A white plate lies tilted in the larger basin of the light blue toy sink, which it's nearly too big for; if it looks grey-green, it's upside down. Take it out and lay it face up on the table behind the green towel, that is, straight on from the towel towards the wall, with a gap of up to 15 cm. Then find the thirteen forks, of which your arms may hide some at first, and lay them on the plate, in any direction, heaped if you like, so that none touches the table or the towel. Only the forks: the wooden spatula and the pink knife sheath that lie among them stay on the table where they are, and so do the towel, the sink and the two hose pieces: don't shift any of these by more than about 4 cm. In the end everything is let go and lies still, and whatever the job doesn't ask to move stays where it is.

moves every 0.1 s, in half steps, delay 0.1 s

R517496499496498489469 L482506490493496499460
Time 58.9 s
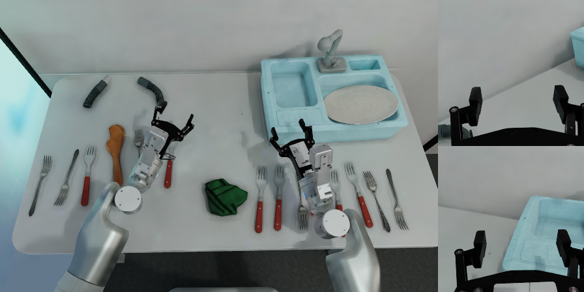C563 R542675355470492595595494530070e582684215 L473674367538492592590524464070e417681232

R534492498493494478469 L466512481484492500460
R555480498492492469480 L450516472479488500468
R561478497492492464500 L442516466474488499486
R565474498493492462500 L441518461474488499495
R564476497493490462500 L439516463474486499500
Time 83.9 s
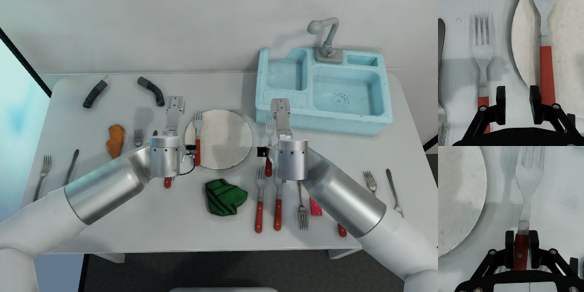C563 R533699351498585552600500503014e593654265 L472698350500585552600500500023e406643271

R438496531e451476544 L454506452
R459494520e475468534 L471508467
R470494519503502497490 L481508476497502500500e475478486
R469496521 L486506480e478472489
R466496518 L480500483
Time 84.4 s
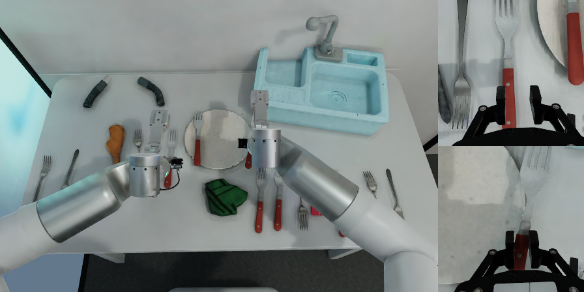C563 R521699357500585552600500501014e584650273 L464699341501585552600500498023e396639265

R474496515e482474521 L486500485
R485496511e497470519 L494502489
R489494509 L498504493
R488496508 L501504496e497482503
R485498508 L501504496e496478505
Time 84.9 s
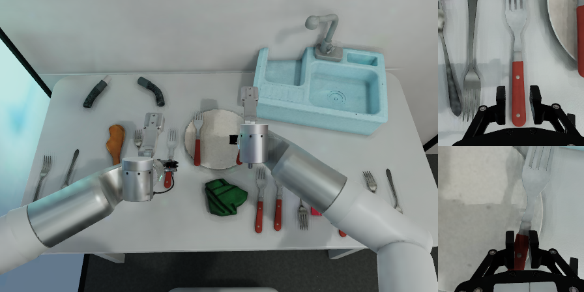C563 R516699359500585552600500501008e579647277 L462699339501585552600500498023e394637263

R485500508e491476513
R485498508e491470516
R488496511
R500500500 L500500500
R500500500
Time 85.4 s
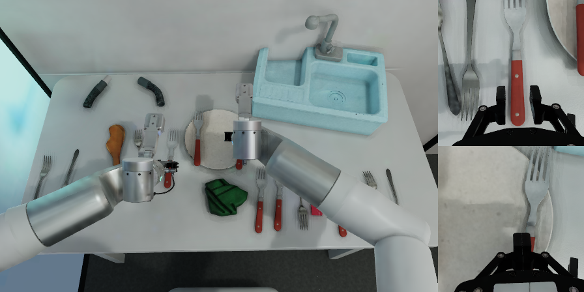C563 R513699361500585553600500501000e577643280 L462699339501585552600500498023e394635264

hold
hold
hold
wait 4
R504470501501498498540 L501514508
R511442502503494497540 L503528518
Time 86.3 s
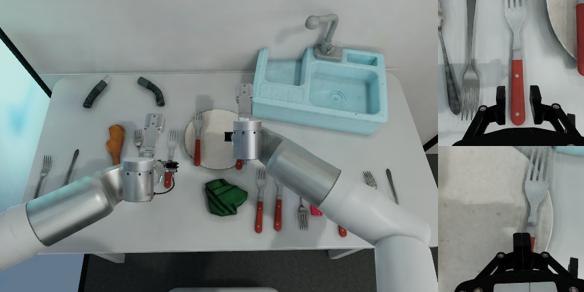C563 R513698361500585552600499501004e578642280 L462699339501585552600500498023e394634264

R510452506504496498540 L501522511
R529462509504490493526e531456504 L501530514500502500500
R547460507506480487513e548444500 L500544527
R545464513508488488506 L497538516
R545474510508486488500 L499536507499502502500e509502508
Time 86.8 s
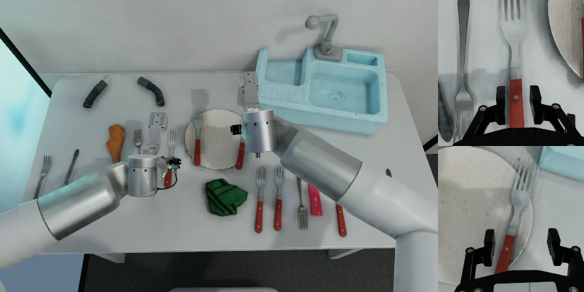C563 R519687363499583555599493511053e584634280 L462706345502585553600500497023e396637266

R550474507508476485500 L502544510e510506506
R568468514510474482500 L498540506
R566470513509472481500e554462478 L498526499
R566474510505472483500e549458477 L500514497500500500476
R570474514505472483500 L498506499500500500476
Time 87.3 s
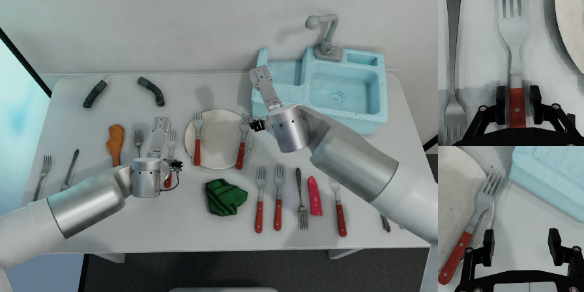C563 R532681365496580560592479533054e595627276 L463713346502585553600500496019e398638267

R569482515502470483500 L498504499500500500486
R566488513497470482500 L498504499499500502486
R566492515495472482500 L504474501499500502486
R563494516493470483500e512432489 L509446505
R563500516490470484500e502430494 L515424510
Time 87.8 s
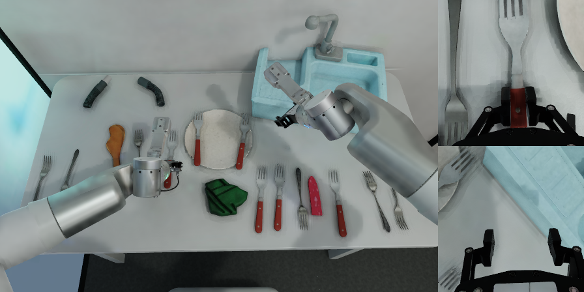C563 R546678368490582556574468560054e603617272 L463711346501586552600501497014e398638267

R566500518489472482500 L515422513
R561502519489472482500 L511452509
R555504519490472484500 L506480505
R556506517488472484500
R553506515488472484500
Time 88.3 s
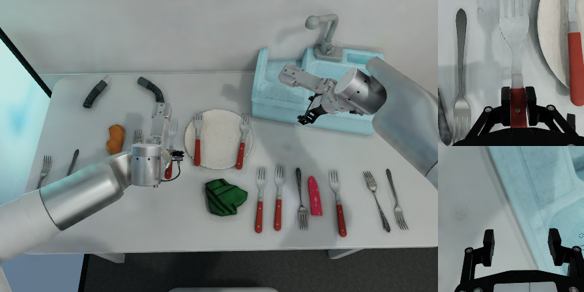C563 R559679371487589544549467581054e600604272 L465700348502585553600500496014e399634269

R535502512494484489500
R530502511497488492500
R527504508494484492500 Le499484504
R529504509494486492500 Le499484504
R522504508495488493500 L500496503
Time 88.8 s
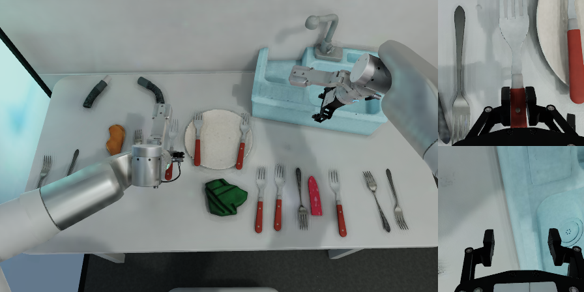C563 R568680374488593535531470590054e595602275 L465700347502585552600500496014e399633269

R513506503497494495500
R511508502497494495500
R513508501495492496500
R519508503495492496500
R519508503497492495500
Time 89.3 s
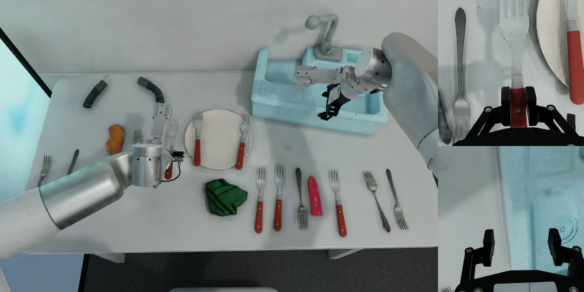C563 R571680375489594531523472593054e592602277 L465700347502585553600501496014e399632269

R514506502497492495500
R507506501
R504506501 Le499490502
R501506498 Le499490502
R501504498
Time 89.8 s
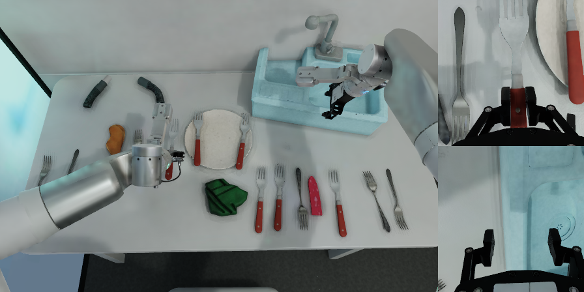C563 R573680376490595529518473594054e590603279 L465700347502585553600500496014e399631270

R501504498
R501504498
hold
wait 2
R499520504500500500491 L515500510
R496540510500500500491 L530500518500498500490
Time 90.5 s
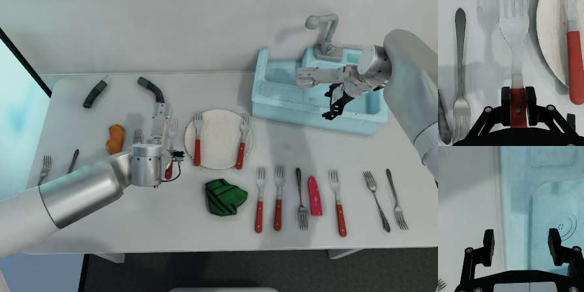C563 R573681376491595529518473595053e589604279 L466700348502585553600500496014e400631271

R492554512499500502494 L544500528
R492556512 L553500533500496500490
R494544510 L556498536
R495532509 L556498536
R495514506502500501460 L553498536500496500490
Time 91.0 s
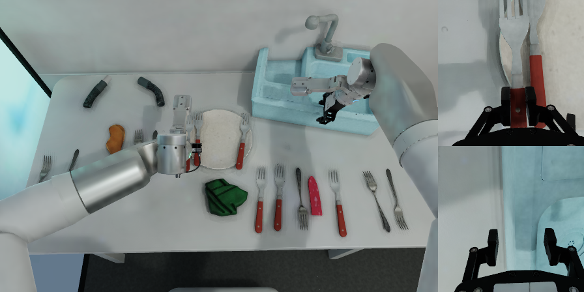C563 R573693378491595528518474595046e585611282 L478700355501585552600500498014e411632278

R495504503500500500460 L556498536
R496498502500500500466 L544516528
R497498500500500500476 L530536521500498500490
R496498502502500501476 L511542509
R496498502502500501476 L500536500
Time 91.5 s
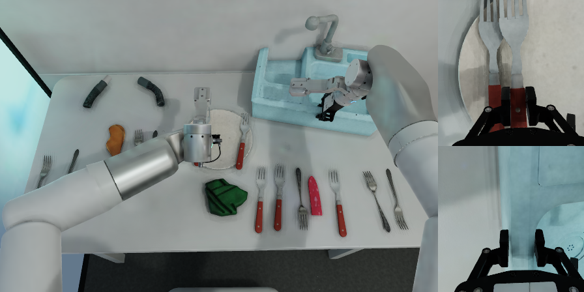C563 R573694379491595529518473595025e584612282 L490704362501585553600500499014e423634283

R502498494500496500490 L497518500500498500514
R508498488500494500490 L496508499500498500510
R513498482500492500490 L494474498500500500507
R520498480500490500490 L490444496
R517498486500494500490 L492448503
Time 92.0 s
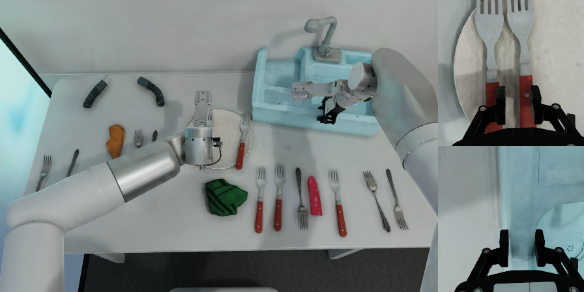C563 R573694376489595528513473595025e587611281 L489704361500586552600500500023e423635283

R520498486500494500490 L470468495502500501493
R524500481500492500490 L443482480500500503493
R527498478501490498490 L428488477
R528498477501490498490 L429494475
R530500478498490499490 L430500474
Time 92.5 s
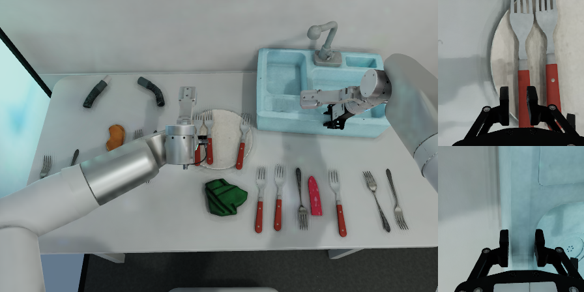C563 R577694372486595527505473596025e593609278 L479697357500585553600500500017e413631279

R530500481498490499490 L430502474
R530500481501490498490 L430504474
R531500479501490498490 L429506472500502500500
R530500481500492497490 L430506471
R527500484500494497490 L427506471
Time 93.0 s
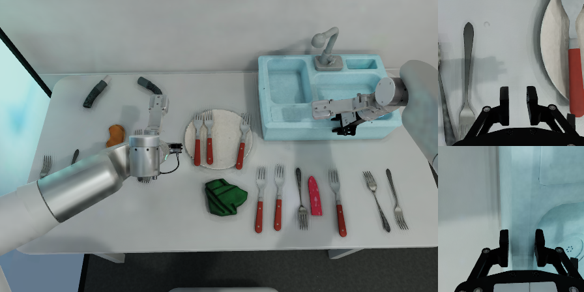C563 R582694367483595526495473596025e599608274 L462697351501585553600499499017e398629269

R519500490 L430506471
R514500496 L427506471
R508500499 L428506469
R508500499 L427506471
R508500499 L428506469
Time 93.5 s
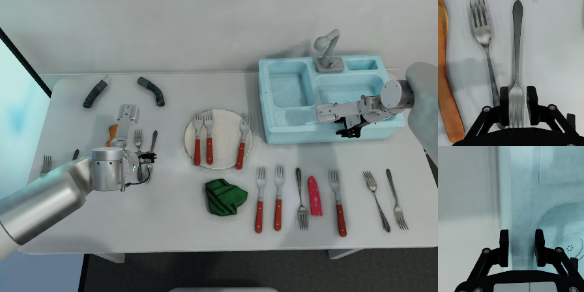C563 R584694365483595526493473596025e600607273 L445697344501584553600499499017e386627257

R508500499 L428506469499500502500
R507500498 L428506469
R507500498 L427506471
R503500500 L427506471
L428506469
